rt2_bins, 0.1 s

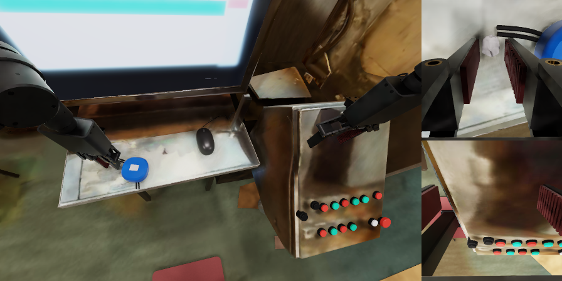R 457 -430 153, 5 2 -100, 0 -100 -2, 86. L 542 171 16, 3 -1 -100, -30 -96 0, 24. Camera 293 -39 544, 47 -18 -86, -19 -98 10

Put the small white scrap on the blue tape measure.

0 128 128 128 128 128 128 0 128 126 128 127 128 128 220
